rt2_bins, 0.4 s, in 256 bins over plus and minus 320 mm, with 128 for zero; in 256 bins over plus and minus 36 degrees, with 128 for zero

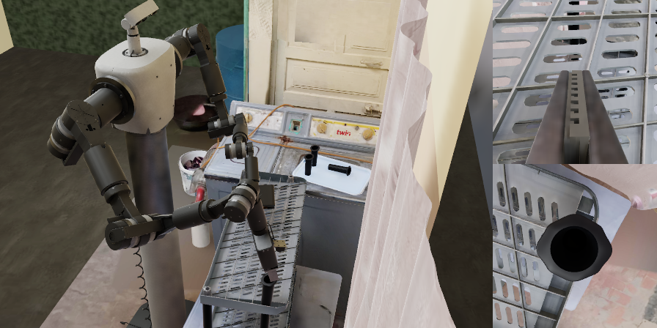R 675 -495 678, 20 11 -97, 49 -87 0, 80. L 533 -217 552, 33 -75 -58, -91 -41 0, 0. Camera 963 -1469 1715, -29 77 -56, 94 35 0

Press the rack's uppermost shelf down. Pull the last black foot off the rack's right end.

0 129 128 121 128 128 128 0 128 129 124 128 128 128 255
